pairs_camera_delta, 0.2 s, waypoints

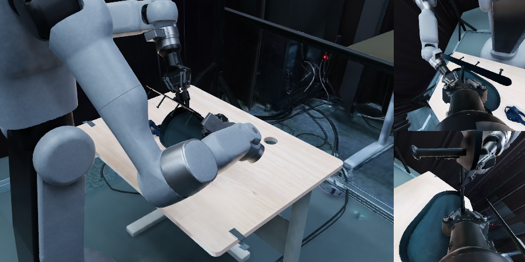R 26 -29 1303, -29 -21 94, 61 -79 1, 15. L -34 -70 1227, 26 96 -4, -84 25 49, 12. Camera 816, 0 -85 -53

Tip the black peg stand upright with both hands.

R: position x=-17 y=+5 z=+8 rotation rx=-4.0 ry=-5.3 rz=+3.7 grip=-15 | L: position x=-6 y=+0 z=+10 rotation rx=-4.6 ry=-5.8 rz=+3.4 grip=-12
